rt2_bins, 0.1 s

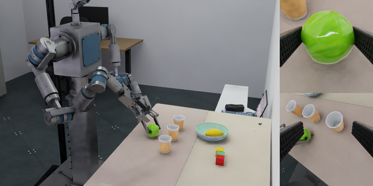R 542 -306 237, 41 55 -73, 44 -82 -37, 76. L 510 -82 42, 56 -44 -70, -62 -78 -1, 72. Camera 1023 -1745 906, -32 88 -34, 94 34 0

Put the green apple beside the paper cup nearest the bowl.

0 128 128 128 128 128 128 43 128 128 128 128 128 128 88
